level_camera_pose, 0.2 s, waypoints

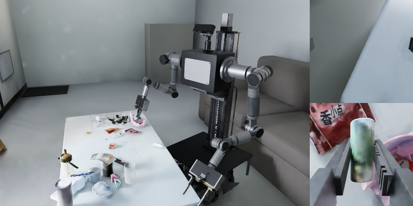R -140 759 1721, -30 95 -13, -41 0 91, 19. L 180 829 914, -58 69 -44, -64 -4 77, 92. Base. Camera 862, 0 34 94, 100 0 0
R465690680470595487459500591019 L545707478442569456436496577092 B500500500

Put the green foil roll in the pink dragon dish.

R469690692470594487462501592000
